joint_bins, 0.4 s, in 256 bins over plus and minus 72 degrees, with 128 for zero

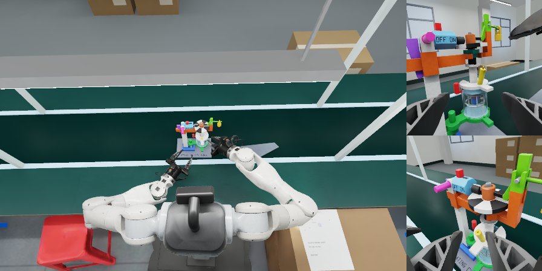R joints -70 -31 54 -120 63 24 -3, 462 -74 280, 67 65 -36, 67 -74 -10, 30. L joints 61 -30 -7 -110 -36 -28 30, 417 66 203, 82 -58 1, -57 -82 -7, 63. Camera -152 -30 1395, 50 0 -86, -2 -100 -1

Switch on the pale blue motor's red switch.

158 67 120 128 184 176 12 91 133 134 128 114 125 134 141 216
